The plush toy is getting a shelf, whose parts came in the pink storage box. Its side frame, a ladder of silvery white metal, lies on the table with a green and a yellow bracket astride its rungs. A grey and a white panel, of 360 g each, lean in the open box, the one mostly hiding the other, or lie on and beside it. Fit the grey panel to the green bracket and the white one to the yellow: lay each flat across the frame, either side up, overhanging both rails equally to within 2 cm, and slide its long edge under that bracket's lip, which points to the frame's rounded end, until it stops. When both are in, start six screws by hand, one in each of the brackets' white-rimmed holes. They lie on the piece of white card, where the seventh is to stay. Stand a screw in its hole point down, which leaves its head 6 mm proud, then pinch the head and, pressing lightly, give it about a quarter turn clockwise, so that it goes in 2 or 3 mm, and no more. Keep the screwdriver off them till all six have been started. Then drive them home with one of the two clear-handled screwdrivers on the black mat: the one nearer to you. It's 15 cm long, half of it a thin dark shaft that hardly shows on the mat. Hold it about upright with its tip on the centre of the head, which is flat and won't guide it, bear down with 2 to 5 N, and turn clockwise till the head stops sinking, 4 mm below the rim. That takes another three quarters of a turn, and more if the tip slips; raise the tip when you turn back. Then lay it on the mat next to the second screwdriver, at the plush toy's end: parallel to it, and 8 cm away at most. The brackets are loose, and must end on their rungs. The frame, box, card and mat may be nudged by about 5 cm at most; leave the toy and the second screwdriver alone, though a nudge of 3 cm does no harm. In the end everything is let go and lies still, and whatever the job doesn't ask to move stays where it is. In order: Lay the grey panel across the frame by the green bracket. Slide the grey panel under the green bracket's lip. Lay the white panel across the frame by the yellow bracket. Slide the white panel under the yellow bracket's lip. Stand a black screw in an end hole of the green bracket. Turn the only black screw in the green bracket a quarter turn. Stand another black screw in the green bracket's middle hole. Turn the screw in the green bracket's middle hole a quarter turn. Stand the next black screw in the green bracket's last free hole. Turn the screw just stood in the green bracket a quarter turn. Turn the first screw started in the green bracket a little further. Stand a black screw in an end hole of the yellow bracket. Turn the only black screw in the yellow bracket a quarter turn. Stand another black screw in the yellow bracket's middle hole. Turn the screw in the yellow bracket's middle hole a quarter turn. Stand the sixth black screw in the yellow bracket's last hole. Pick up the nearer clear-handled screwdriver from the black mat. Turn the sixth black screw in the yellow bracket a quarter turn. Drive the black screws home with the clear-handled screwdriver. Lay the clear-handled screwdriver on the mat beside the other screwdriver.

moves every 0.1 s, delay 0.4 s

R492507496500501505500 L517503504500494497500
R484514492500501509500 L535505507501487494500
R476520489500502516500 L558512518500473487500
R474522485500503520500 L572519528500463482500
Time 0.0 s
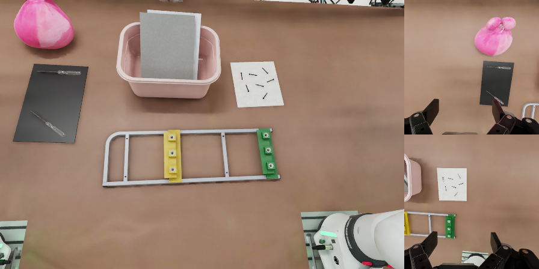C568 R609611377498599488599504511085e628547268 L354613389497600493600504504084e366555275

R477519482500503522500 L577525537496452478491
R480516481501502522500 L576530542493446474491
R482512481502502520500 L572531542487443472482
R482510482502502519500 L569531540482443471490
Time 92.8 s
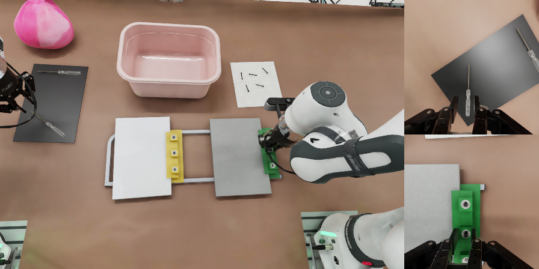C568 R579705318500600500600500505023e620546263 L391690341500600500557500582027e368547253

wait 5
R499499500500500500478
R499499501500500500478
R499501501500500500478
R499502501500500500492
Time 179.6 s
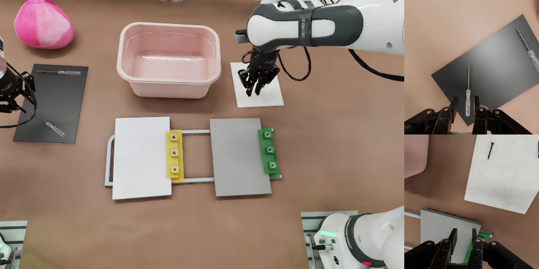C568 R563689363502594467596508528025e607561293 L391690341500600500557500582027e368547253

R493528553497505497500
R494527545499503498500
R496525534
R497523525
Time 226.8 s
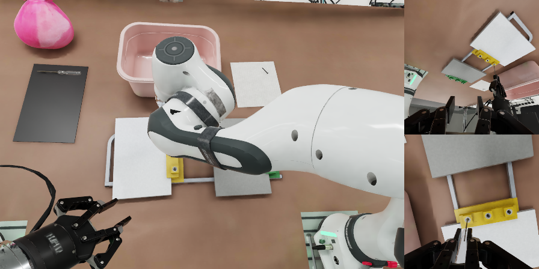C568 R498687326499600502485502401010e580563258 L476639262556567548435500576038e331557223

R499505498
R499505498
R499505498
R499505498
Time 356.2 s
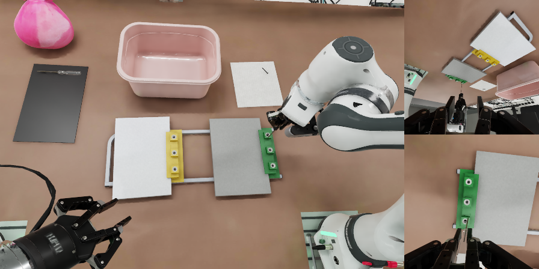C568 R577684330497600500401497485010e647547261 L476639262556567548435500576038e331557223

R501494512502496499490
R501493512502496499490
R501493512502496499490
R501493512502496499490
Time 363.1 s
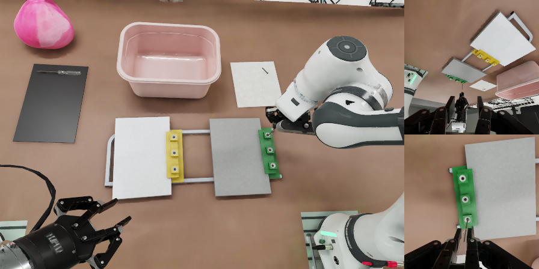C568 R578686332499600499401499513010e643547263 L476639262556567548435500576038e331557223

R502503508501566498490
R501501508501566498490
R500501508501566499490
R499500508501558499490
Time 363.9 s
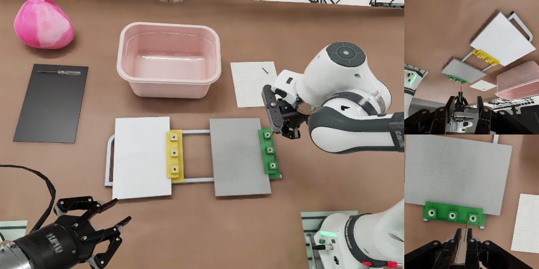C568 R580688329500600498496502600010e638546260 L476639262556567548435500576038e331557223

R498499511501506500490
R498499511501504500490
R498499511501504500490
R497498510502503499490
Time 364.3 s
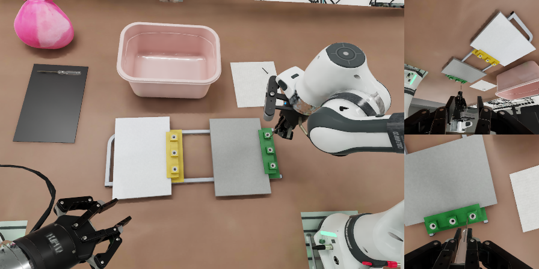C568 R580688329500600497521502598010e637545259 L476639262556567548435500576038e331557223

R497498509
R497498509
R498498508
R499498506
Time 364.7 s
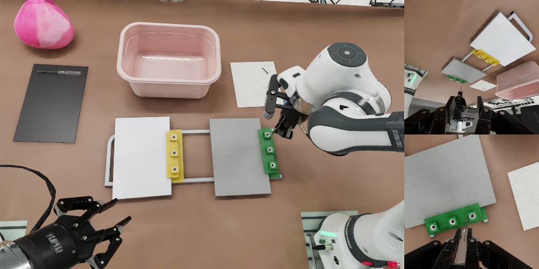C568 R580688329500600497524503597010e637545259 L476639262556567548435500576038e331557223

R500499504
hold
hold
R501499499
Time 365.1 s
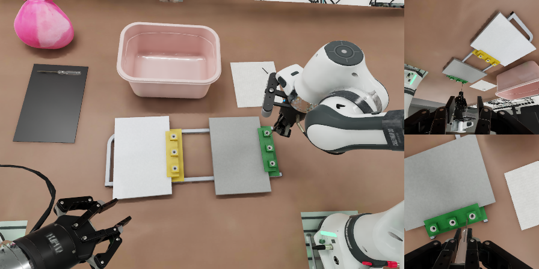C568 R580688331501600498526501597010e635545260 L476639262556567548435500576038e331557223

R501499499
R501499499
R502499499
R501499499
R502499499
R501499499
R501499499
R501491499
R501483499
R500478499
R500475499
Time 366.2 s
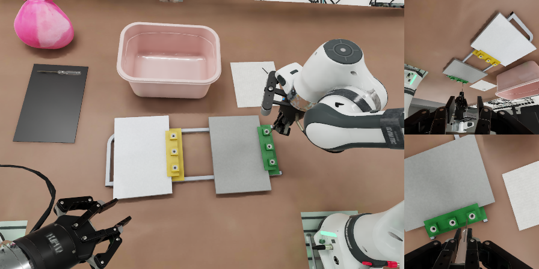C568 R579688332501600499526501597010e635545260 L476639262556567548435500576038e331557223

R500478497
R501483493
R501490493498485501490
R500494494498470500490
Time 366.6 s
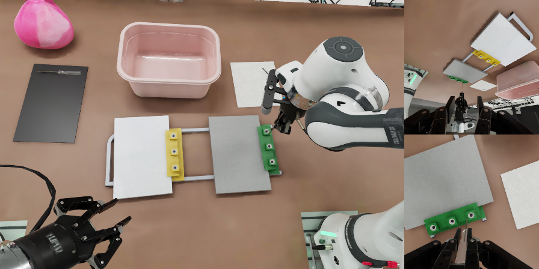C568 R579686333502600500525500597010e636545259 L476639262556567548435500576038e331557223

R500498496498450500490
R499499497498436500490
R498500497497431500490
R496500498497430501490
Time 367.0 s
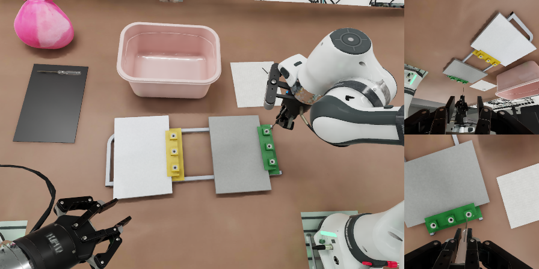C568 R579681334501600501519499598010e639545258 L476639262556567548435500576038e331557223

R495500497498435500490
R495501497498439500490
R495501496498448500490
R495501496498454500490
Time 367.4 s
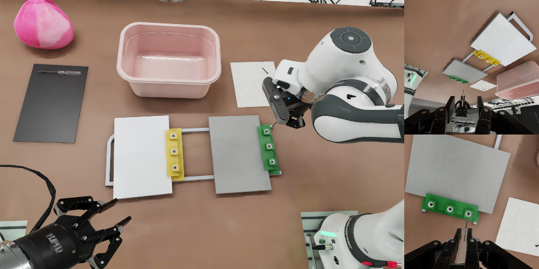C568 R579682336501600501459499591010e640546259 L476639262556567548435500576038e331557223

R496501497498465500490
R497501496498474500490
R497503496498484500490
R498505495498491500490
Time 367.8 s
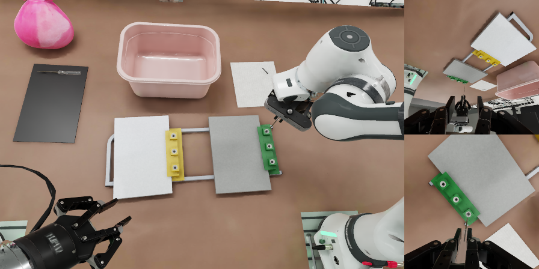C568 R579682337501600502415500552010e641546261 L476639262556567548435500576038e331557223

R498506495498495500490
R498507495498496500490
R498507496498497500490
R499507496498497500490
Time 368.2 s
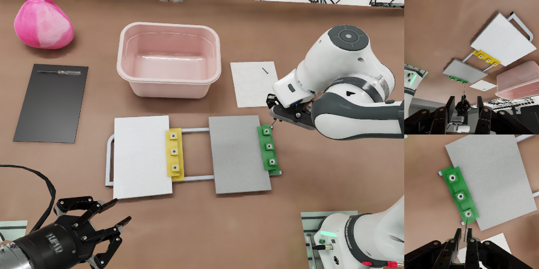C568 R578682337501600502405500531010e642546262 L476639262556567548435500576038e331557223

R499507496498497500490
R498506496498497500490
R498506496498497500490
R498506496498497500490
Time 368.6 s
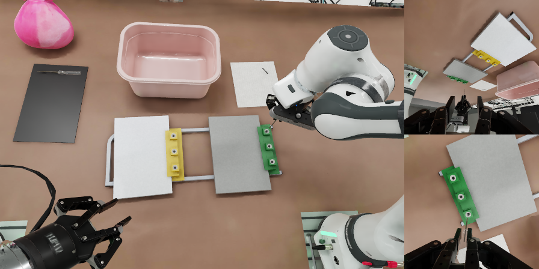C568 R578682337501600502404500530010e642546263 L476639262556567548435500576038e331557223

R498505496
R498504497
R498502498
R498501498
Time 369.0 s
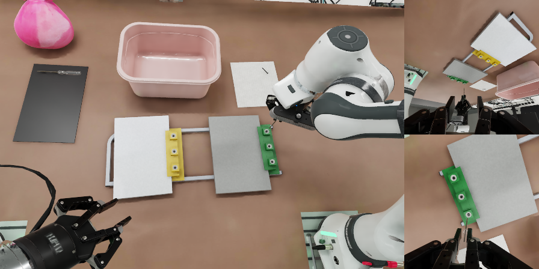C568 R578683337501600502404501528010e641546263 L476639262556567548435500576038e331557223

R498500499
hold
hold
hold
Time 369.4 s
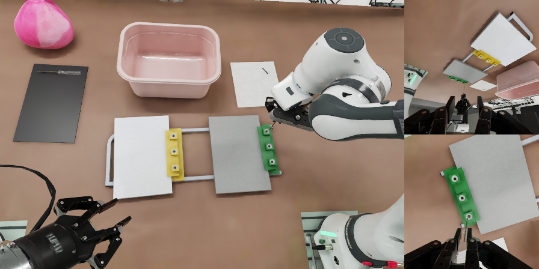C568 R578684336501600501404501527010e640546264 L476639262556567548435500576038e331557223

hold
R499501501
R499503501
R499505501
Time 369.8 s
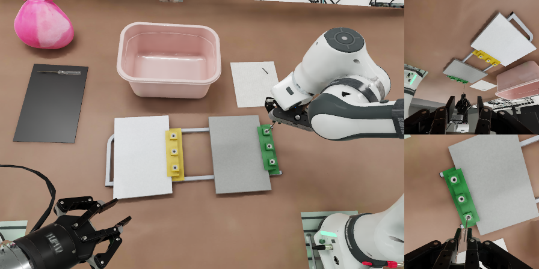C568 R578684336501600500404501527010e640546264 L476639262556567548435500576038e331557223

R500506501
R501505501
R501504500
R501503500
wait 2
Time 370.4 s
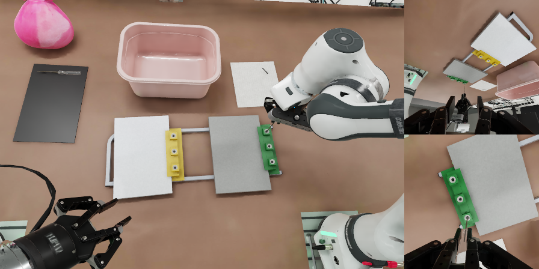C568 R577685336500600500404500527010e639546264 L476639262556567548435500576038e331557223

hold
hold
hold
hold
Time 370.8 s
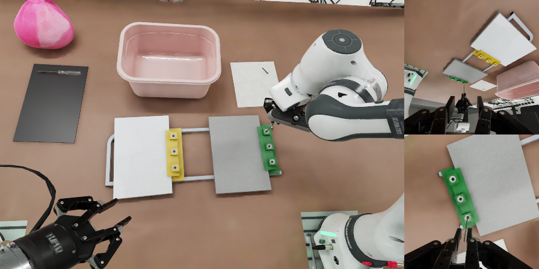C568 R577686336500600500404500527010e638546264 L476639262556567548435500576038e331557223

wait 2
R500502499
R500502499
R500503499
R501503499
R501504499
R501504498
R501504498
R501504498
R501504498
R502504498
R502504498
R502504498
R502504497
R502504497
R502504497
R502504497
R502504497
R502504497
R502504497
R502504497
R502504497
R502504497
R503504496500506499490
R505503495500512499490
R504504496500524499490
R503505496499533499490
R503505496499542499490
R503505495499547499490
R503505495500550498490
R503505495500551498490
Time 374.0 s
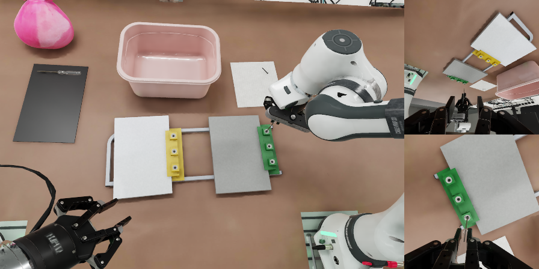C568 R577686337500600500408500539010e638546264 L476639262556567548435500576038e331557223

R502505494500551499490
R502505494500551499490
R502505494500551499490
R502505494500551499490
